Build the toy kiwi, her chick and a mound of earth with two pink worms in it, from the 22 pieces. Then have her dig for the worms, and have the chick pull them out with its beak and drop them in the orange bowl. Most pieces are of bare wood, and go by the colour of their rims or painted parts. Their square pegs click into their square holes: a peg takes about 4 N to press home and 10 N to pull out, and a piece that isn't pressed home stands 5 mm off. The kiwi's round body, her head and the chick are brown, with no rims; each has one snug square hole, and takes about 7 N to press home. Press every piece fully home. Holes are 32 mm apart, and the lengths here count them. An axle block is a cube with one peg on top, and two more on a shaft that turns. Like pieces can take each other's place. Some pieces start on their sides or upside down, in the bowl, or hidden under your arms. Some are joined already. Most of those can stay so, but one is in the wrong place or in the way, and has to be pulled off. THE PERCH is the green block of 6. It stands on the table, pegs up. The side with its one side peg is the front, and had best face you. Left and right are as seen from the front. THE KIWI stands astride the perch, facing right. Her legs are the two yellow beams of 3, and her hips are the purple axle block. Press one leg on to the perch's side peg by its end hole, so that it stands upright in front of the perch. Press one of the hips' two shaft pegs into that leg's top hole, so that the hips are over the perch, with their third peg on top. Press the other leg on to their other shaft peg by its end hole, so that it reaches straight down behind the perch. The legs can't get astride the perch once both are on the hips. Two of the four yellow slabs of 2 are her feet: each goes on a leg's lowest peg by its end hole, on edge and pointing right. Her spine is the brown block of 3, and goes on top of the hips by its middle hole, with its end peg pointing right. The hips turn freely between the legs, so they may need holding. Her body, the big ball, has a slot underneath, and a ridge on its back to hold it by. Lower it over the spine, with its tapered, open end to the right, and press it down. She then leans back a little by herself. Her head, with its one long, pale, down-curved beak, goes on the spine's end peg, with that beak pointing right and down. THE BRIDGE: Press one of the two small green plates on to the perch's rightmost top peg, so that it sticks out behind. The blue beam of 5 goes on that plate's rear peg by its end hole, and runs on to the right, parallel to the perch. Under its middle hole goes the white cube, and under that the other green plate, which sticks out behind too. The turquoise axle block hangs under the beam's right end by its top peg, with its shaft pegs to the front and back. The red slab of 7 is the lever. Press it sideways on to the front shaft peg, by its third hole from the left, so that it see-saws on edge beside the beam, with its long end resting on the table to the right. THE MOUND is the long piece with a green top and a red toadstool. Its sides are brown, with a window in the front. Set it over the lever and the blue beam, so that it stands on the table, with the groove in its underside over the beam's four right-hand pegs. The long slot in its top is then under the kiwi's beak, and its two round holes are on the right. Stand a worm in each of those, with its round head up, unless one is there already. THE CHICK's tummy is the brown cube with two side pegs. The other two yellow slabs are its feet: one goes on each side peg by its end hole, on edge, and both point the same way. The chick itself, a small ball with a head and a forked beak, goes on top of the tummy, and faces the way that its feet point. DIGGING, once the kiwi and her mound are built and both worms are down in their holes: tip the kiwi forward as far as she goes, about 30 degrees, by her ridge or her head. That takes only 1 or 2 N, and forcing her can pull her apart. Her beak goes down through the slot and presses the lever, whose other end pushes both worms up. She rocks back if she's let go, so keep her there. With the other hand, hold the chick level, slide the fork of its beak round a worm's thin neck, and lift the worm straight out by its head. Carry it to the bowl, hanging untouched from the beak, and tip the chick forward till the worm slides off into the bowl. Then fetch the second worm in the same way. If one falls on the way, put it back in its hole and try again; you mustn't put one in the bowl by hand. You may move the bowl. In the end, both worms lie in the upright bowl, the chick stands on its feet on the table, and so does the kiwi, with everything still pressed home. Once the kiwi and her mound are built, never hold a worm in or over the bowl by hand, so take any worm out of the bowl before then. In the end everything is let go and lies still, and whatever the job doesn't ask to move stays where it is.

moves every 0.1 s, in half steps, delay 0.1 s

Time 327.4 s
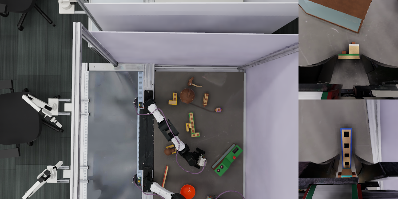C588 R618999063549586484469500405050 L591999146583545468465497406088

R506512500
R506512500
R506512498
R506512498
R506512498
R506512500
R506512500
R506512500
R506512498
R506512498
R506512498
R504510500
R504508500
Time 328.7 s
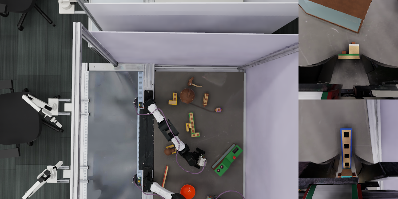C588 R619999063549586484469500405050 L591999146583545468465497406088

R504508500
R504508500
R504508500
R504508500
R504508500
R502508500
R500508500
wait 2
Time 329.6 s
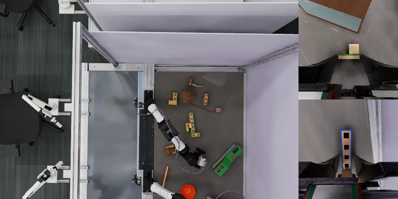C588 R619999063549586484469500405050 L591999146583545468465497406088

hold
R500500500500500500460
R500500500500500500460
R500500500500500500461
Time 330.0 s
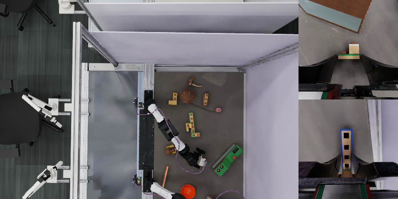C588 R619999063549586484469500405031 L591999146583545468465497406088

R500500500500500500470
R500500500500500500470
R500500500500500500470
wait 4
R500494500 L494496502
R500486500 L488492504
R504470506502500500490 L476482512
